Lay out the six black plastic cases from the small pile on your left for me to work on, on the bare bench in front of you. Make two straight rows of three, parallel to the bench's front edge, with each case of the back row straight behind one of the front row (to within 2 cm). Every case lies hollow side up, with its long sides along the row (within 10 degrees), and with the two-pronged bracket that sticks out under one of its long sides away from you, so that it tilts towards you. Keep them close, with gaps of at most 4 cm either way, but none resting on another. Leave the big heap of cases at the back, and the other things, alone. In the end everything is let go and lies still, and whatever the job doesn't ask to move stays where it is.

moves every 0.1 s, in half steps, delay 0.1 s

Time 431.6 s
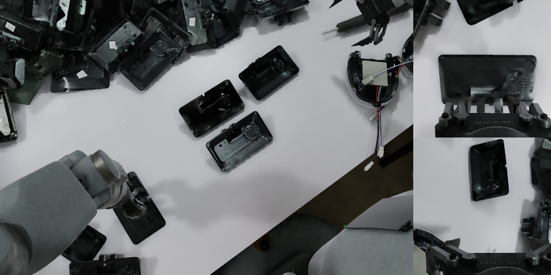C571 R579704387461591514447466578102e682638327 L461733290513599506445502583054e447577241

L501492498
L501482498
L500458500
L499438502
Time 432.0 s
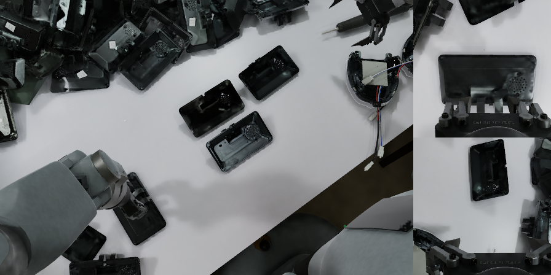C571 R579704387461591514447466578102e682638327 L461731289514599506445503584054e448575240

L498430503
L501430503
L499450502
L502468501
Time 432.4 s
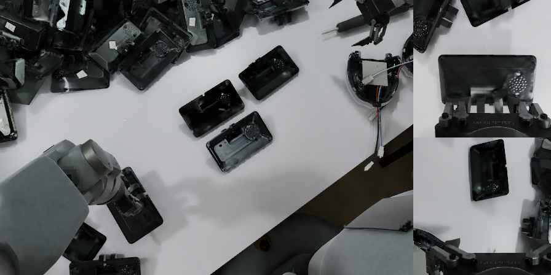C571 R579704387461591514447466578102e682638327 L461718290513599506445502584054e451566234

L501486498
L502492501
hold
hold
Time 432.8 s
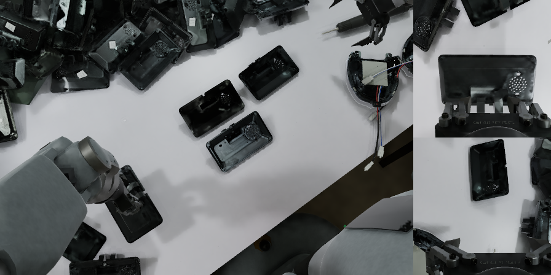C571 R579704387461591514447466578102e682637327 L461716290513599506445503584054e452564232

R494496491497496505500 L507492507503496492490
R488492481495494508500 L517488511506492487490
R475480461488490519500 L535474527511482471490
R462472440485486528500 L555462537515474457490
R452464420479480537500 L566452549515468446490
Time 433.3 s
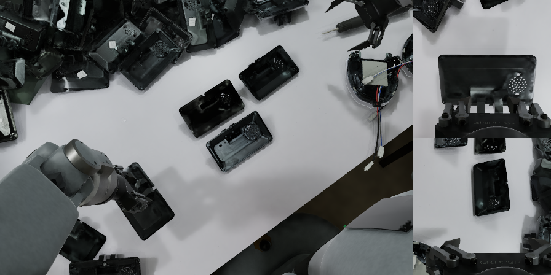C571 R574701381451587505446465577102e684636326 L468713292528595512439508578054e449567226

R442458401475476543500 L576448553515468439490
R438456399474476545500 L577448554513470435490
R437456398473478547500 L578450552508470432490
R437456398472478548500 L577448554505474429490
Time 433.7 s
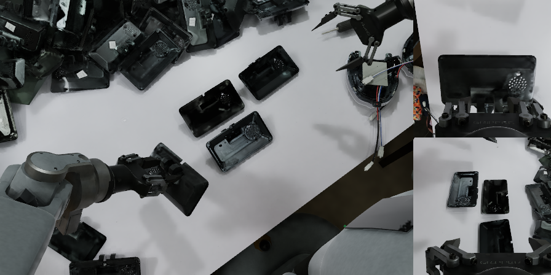C571 R560691359425563478445460574102e686640320 L487700304566568532432537563054e442581218

R435456397472478548500 L578450549503478428490
R434458399473478549500e464598470 L576450548501482427490
R431454397473478549500e453602470 L578450549499486426490
R434460411478482543500 L578452549497492427490
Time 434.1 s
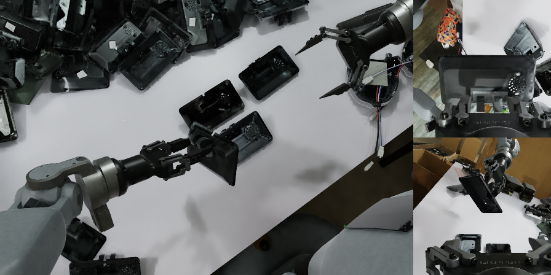C571 R547682338414527456448456573102e680656315 L504688314587525543452569555054e438598223

R439468421483486534500 L580452549497496427490
R451480443489490521500 L572458543497500434490
R460488458491494514500 L565464536497502441490
R475494479497498505500 L542476527500502460490
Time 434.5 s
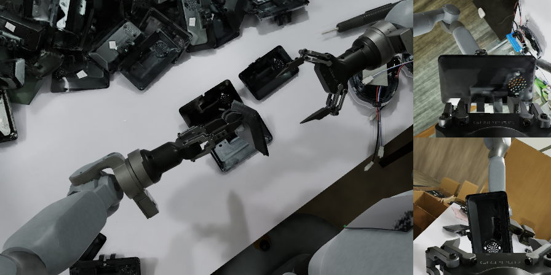C571 R537678327415509449451454574102e673668311 L518679321589487544486584553054e438613235

R488498490 L527486517500504474490
R495496497 L509492513500502488490e508512524
R497498498 L503498507e505498515
hold
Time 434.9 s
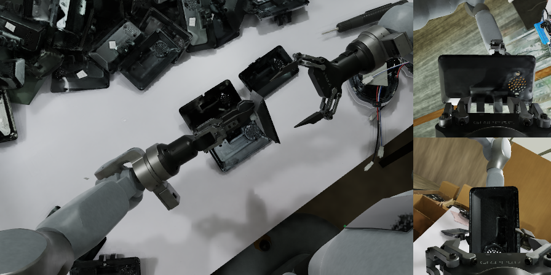C571 R535677325415508448451454574102e671670311 L523676324586473543501585552054e440622242

hold
L499496502
L499496502
hold
hold
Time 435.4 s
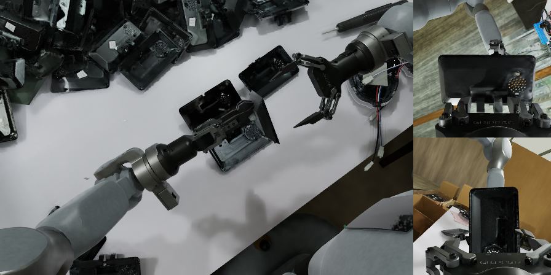C571 R535677325415508448451454574102e671670311 L523676324586473543501585553054e440621242

hold
R501498498
R500498500
R495498497501502503500
R489496495500504504500
R481498485
R476500482
R469500478
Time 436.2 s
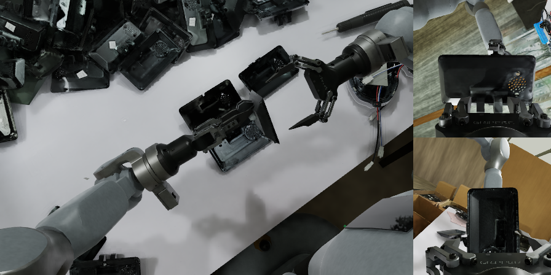C571 R531677323414506450453453575102e669673310 L523676324586473543501585553054e440621242

R463498479
R466498479
R471498482
R480498487
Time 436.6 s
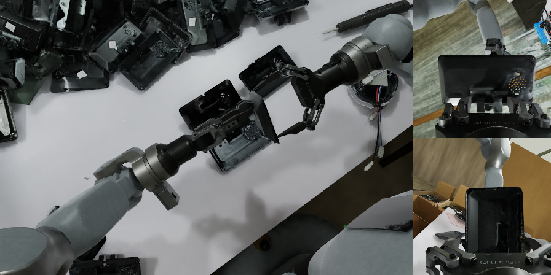C571 R526677320414506450453453575102e666676310 L523676324586473543501585553054e440621242

R486498491
R495498497499500502466
R499498497499500502466
R501500498500500500474
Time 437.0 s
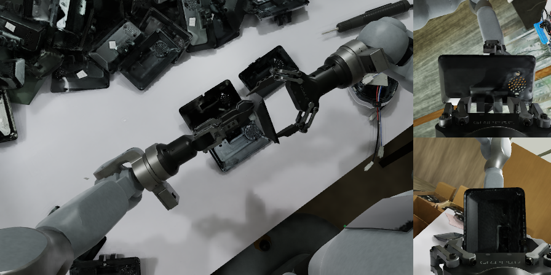C571 R523677318414506450453453575091e664677310 L523676324586473543501585553054e440621242

R500500500500500500482
R500500500500500500482
R500500500500500500482
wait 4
L500500500500500500517
L500500500500500500517
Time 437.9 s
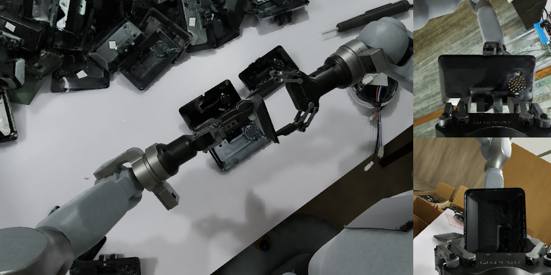C571 R523677318414506450453453575087e664677310 L523676324586473543501585553054e440621242

L500500500500500500515
L500500500500500500505
hold
hold
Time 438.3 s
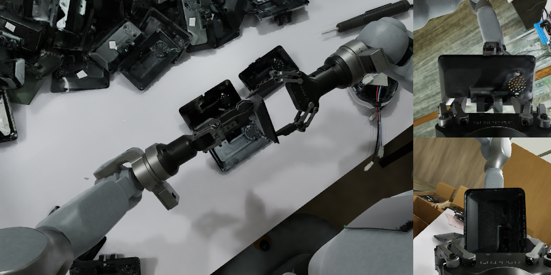C571 R523677318414506450453453575087e664677310 L523676324586473543501585553069e440621242

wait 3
R505500503 L492504497500500500532
R508500505 L485506493500500500532
R519504512501502498490 L466514483499498502524
R525508516502502494490 L449520472499498502508
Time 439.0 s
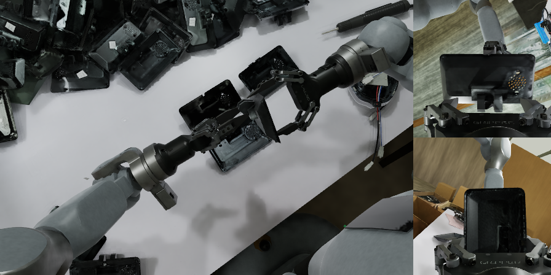C571 R524677319414506450453453575087e665676310 L521676324586472542501585553097e440621241

R532530525508506479490 L438528460488500504500
R535546534513510468490 L436532455477500507500
R547568546520514453490 L428536438460498515500
R554584553525518442490 L427542425445498520500
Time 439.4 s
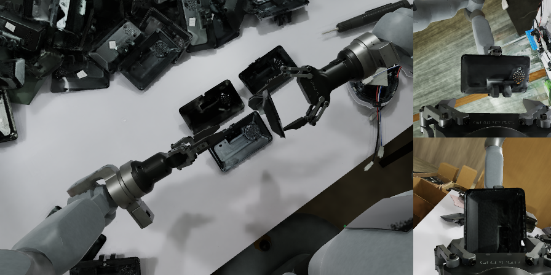C571 R531685325414524456449457575087e672669312 L509682315587482545497591542100e438616233

R560586555529520440490 L418544410435494520500
R559586552529520440490 L416546401429490522500
R558586554529520440490e500472533 L412546399428482520500e517426354
R557586553529520440490e481492538 L415544399429478522500e527434368
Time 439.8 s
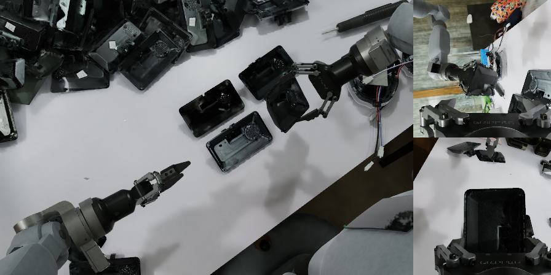C571 R543705337429567478444466576087e677658318 L491693297584519550481598495100e438599212

R551584547527520446490 L418544398432472521500
R545582541524520451490 L416542401435468520500
R531576526517514466490 L418546398437464521500e538376541
R518568516512508477490 L415550394437462524500e541370592
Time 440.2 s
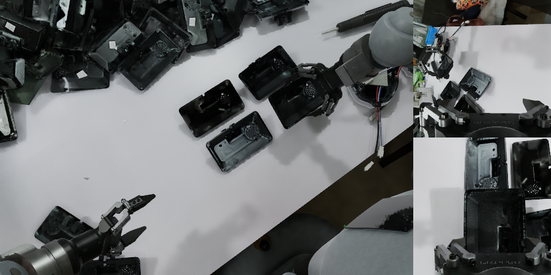C571 R554722348458591502445473579087e672659325 L472703277567556548474579445100e444582197

R512558510504506486490 L415552392441458526500
R503544499e487532480 L415554387443454526500
R501528503e493530474 L423552397452454527500
R500520496 L432554405458454525500
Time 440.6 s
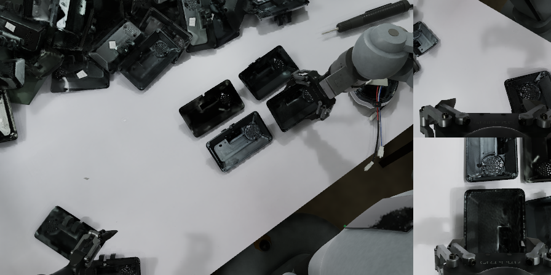C571 R555732350466594507445474579087e668663325 L453713257539584538486546412100e451563214

R502510501500500500516 L459552427469464518500
R501504503500500500516 L476548452478476512500
R501502503500500500514 L493532477490488505500
R501500503500500500505e498516485 L504518493e493510493
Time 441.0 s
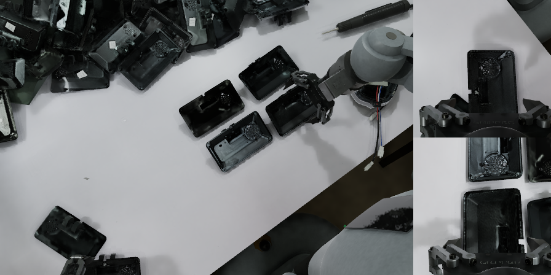C571 R555734349466594506445474579099e668665323 L443723245520594527503527404100e453561223

Re498516485 L506508499e495506490
L504504498
hold
hold
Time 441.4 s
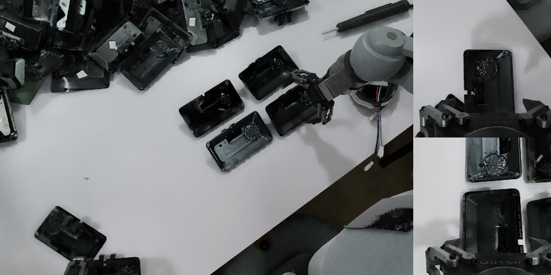C571 R555734349465594506445474579102e667667322 L444724244520594527504527404100e452562222

hold
hold
hold
hold
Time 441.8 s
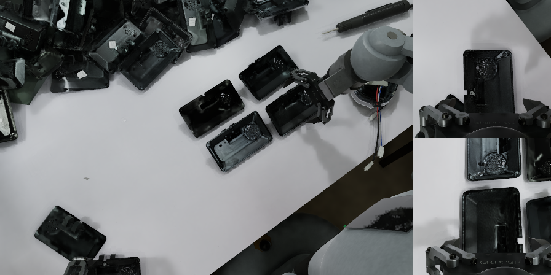C571 R555734350466594506445474579102e667667322 L444724244520594527504527404100e451563222

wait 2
R503492499 L502514504502498497500
R506482499 L505526508503496492500
R512456496 L507538507503496492500
R517434496 L505542510
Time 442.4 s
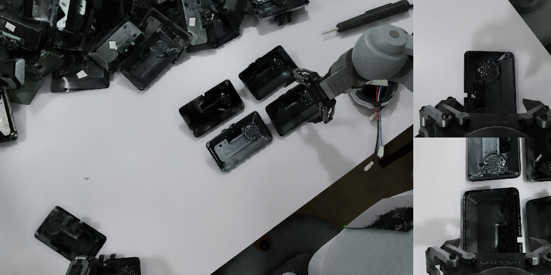C571 R556732349466594506445475580102e668666322 L445728245522593529506528404100e449566221

R517424499 L506540509
R516422501 L506532509e483530489
R512442500 L504522505e489522488
R506460502 L503516502
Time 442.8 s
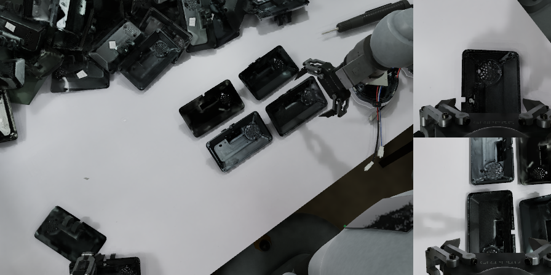C571 R560718349466594506445475580102e672660324 L446735248523593530507529404100e445573219

R503482499 L500510500
R501490503 L499504497
R500496500
hold
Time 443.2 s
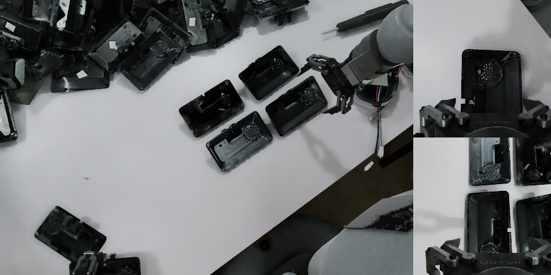C571 R561715348466594506445474579102e673658325 L446736248523593529507529404100e445574219

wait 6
L501502498
L501504498
L500504500
L499504502
L501504503
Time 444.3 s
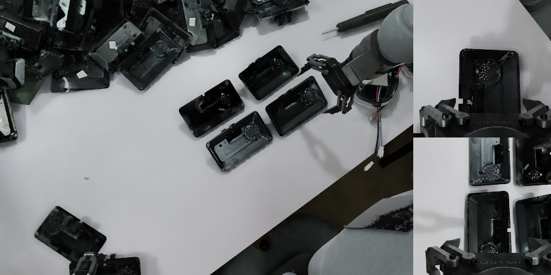C571 R561715348466594506445474579102e673658325 L446736247523593529507528404100e445574219

L502504501
L502502501
L501502503
L502504504
L502504504
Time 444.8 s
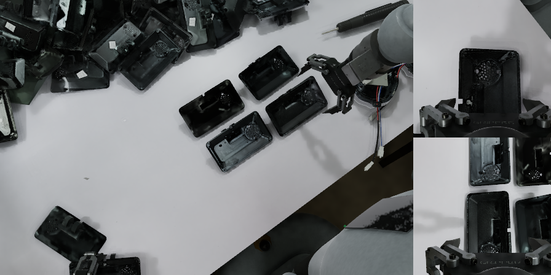C571 R561715348466594506445474579102e673658325 L446737248523593529507528404101e444575219

L502504501
L500500500
hold
L500498500
hold
L500496500
L500492500
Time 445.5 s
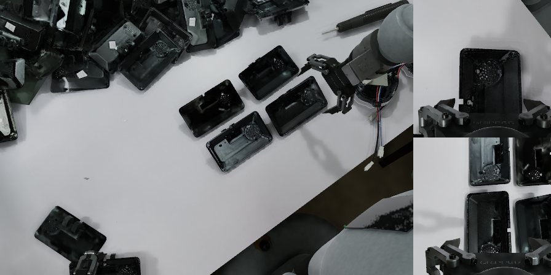C571 R561715348466594506445474579102e673658325 L446737248523593529506528404102e444575219

L501492503500500500463
L502494504500500500463
L503498502500500500472
L503498502500500500479
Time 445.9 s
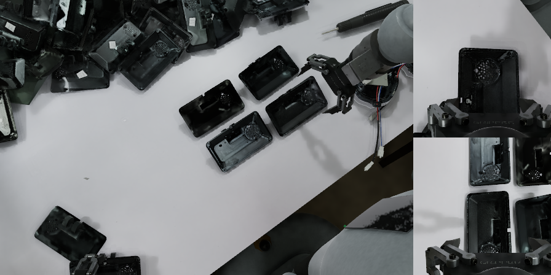C571 R561715348466594506445474579102e673658325 L446736248523593529507528404087e445574219

L501498503500500500479
L501498503500500500479
R510496506 L499490502
R520492513 L499480502
R546486532e542444494 L502460501
R566480545e557418489 L503442499
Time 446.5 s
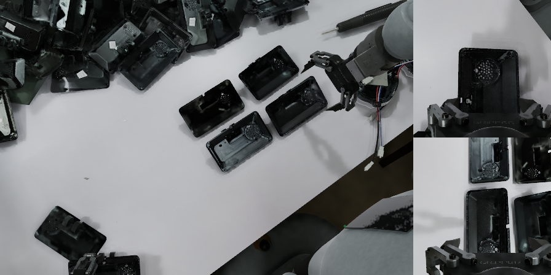C571 R563714350465593506445474579102e676654324 L446733248523593529506528404087e446571219

R595472570 L502434501
R608468576 L502434501e535446482
R605472574 L502452501e526462478
R594478562 L502470501
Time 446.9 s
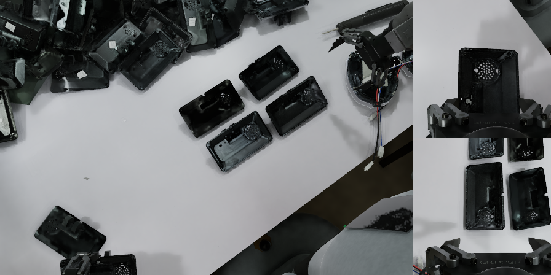C571 R582706364464593506444473579102e688636320 L446720248522593529506528404087e453561218

R565488539 L504488498
R539494527 L503496499
R519498512e505494492
R508502505e504488498
